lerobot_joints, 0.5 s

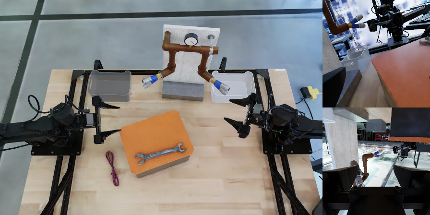R joints -6 6 0 2 14 0, 73 -225 184, 36 93 -7, -93 36 -2, 80. L joints 12 10 2 7 6 19, 30 208 205, 9 -100 -3, -95 -7 -32, 80. Camera -316 40 1032, 43 0 -90, 0 -100 -1
{"right_j1.pos": -6.0, "right_j2.pos": 6.3, "right_j3.pos": 0.3, "right_j4.pos": 2.3, "right_j5.pos": 13.5, "right_j6.pos": -0.2, "right_grip.pos": 100, "left_j1.pos": 11.5, "left_j2.pos": 10.1, "left_j3.pos": 2.0, "left_j4.pos": 7.4, "left_j5.pos": 5.6, "left_j6.pos": 18.6, "left_grip.pos": 100}

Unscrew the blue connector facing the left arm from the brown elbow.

{"right_j1.pos": -6.0, "right_j2.pos": 6.3, "right_j3.pos": 0.3, "right_j4.pos": 2.3, "right_j5.pos": 13.5, "right_j6.pos": -0.2, "right_grip.pos": 100, "left_j1.pos": 16.4, "left_j2.pos": 53.4, "left_j3.pos": 12.3, "left_j4.pos": 40.9, "left_j5.pos": -11.7, "left_j6.pos": 74.2, "left_grip.pos": 100}
